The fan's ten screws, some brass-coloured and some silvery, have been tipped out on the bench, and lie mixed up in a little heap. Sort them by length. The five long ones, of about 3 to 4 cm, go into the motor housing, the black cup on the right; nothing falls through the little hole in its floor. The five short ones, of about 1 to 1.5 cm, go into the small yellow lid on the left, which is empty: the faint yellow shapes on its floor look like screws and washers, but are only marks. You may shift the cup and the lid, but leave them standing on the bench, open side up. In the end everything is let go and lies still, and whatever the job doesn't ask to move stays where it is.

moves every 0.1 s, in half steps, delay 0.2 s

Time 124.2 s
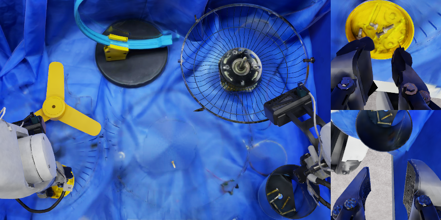C574 R564695276498600500589502546035e573566234 L444744278500600500596500527016e429605268

L656524562503520504500e580556524
L704520548502518498500e590568519
L723512520499514494500e593572512
L719504491493508491500e586568503
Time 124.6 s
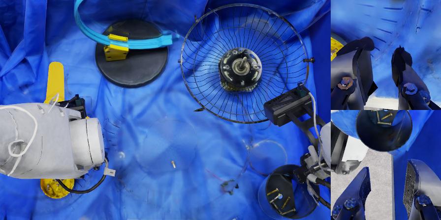C574 R564695276498600500589502546035e573566234 L465747289495600503598504517016e440612271

L681496474491504491500e571556497
L618496474493500493500e545536496
L548498486e518516498
L511502495
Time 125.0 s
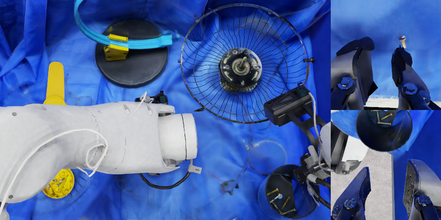C574 R564695276498600500589502546035e573566234 L503748288499600500599500511016e455623272

hold
L499502496
L499500494
L499500494
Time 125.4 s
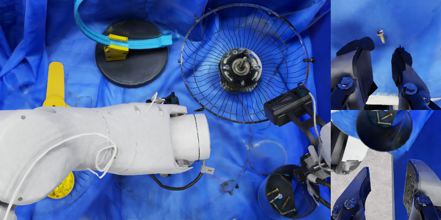C574 R564695276498600500589502546035e573566234 L507747288500600500599500512016e457625272

L499500496
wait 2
L500506502500496500500
L498510504500490500500
L497516510500482500500
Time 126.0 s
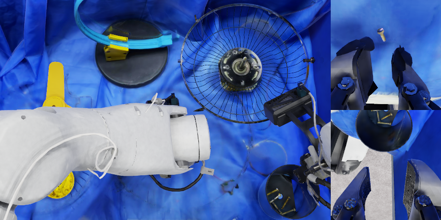C574 R564695276498600500589502546035e573566234 L507748287500600499599500512016e457625272

L495518511500478500500
L497520512502484500500
L497522508500490500500
L500520504
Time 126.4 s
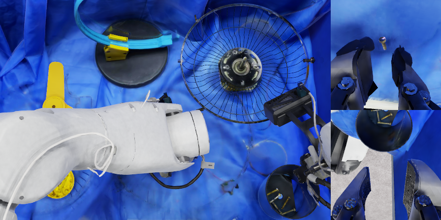C574 R564695276498600500589502546035e573566234 L507750289500600499597500524016e456628272

L498518500
L500514496
L500512498
L500506498500500500484
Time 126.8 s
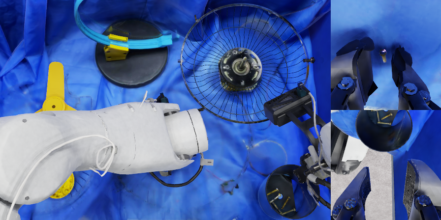C574 R564695276498600500589502546035e573566234 L506754290500600499596500527016e456631271

L500504498500500500484
L500502498500500500493
hold
hold
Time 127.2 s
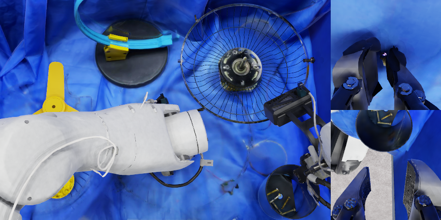C574 R564695276498600500589502546035e573566234 L506754290500600499596500527005e456632271

hold
L500486498
L500470498
L499440506
L499420510e494426501
L501446510e500446498
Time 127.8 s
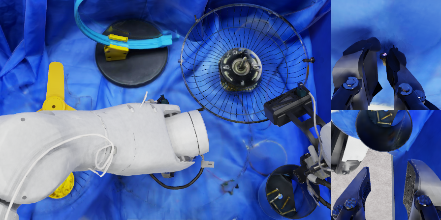C574 R564695276498600500589502546035e573566234 L506751288500600498596500527005e456629272

L499480510
hold
hold
hold
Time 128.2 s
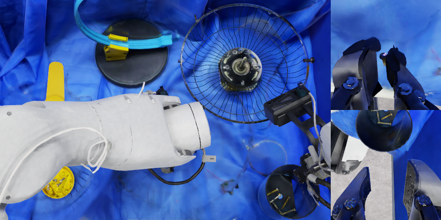C574 R564695276498600500589502546035e573566234 L506742290500600499596500527005e455621272

L481502504e492494501
L431512518504500502496e469486502
L361522529507498505496e441474505
L306526522507494507496e417464502
L278522499503490506496e406458494
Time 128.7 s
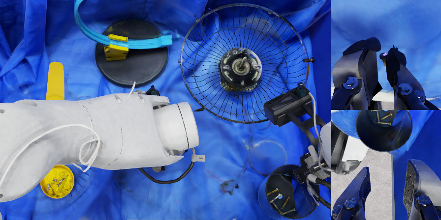C574 R564695276498600500589502546035e573566234 L498744291500600501596499527005e451619272

L284514467498488502496e403458488
L311506444494488499496e409462483
L359500434492488497496e428472481
L418498449494492497496e455482486
